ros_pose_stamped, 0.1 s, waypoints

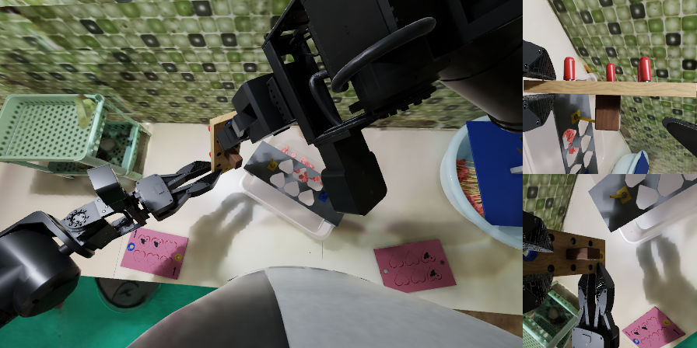R 288 119 293, 8 51 -85, -59 72 37, 23. L 269 189 161, 58 -72 -38, -76 -65 8, 14. Camera 144 44 607, 26 8 -96, 6 -100 -6
right_pose: {position: {x: 0.2881, y: 0.1185, z: 0.2925}, orientation: {x: -0.288, y: 0.919, z: 0.241, w: 0.121}}
right_gripper: {position: 0.0227}
left_pose: {position: {x: 0.2692, y: 0.1895, z: 0.1606}, orientation: {x: 0.764, y: -0.327, z: 0.492, w: 0.261}}
left_gripper: {position: 0.0140}

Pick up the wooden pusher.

right_pose: {position: {x: 0.2882, y: 0.1189, z: 0.2531}, orientation: {x: -0.291, y: 0.918, z: 0.240, w: 0.121}}
right_gripper: {position: 0.0231}
left_pose: {position: {x: 0.2695, y: 0.1896, z: 0.1602}, orientation: {x: 0.762, y: -0.329, z: 0.492, w: 0.261}}
left_gripper: {position: 0.0000}
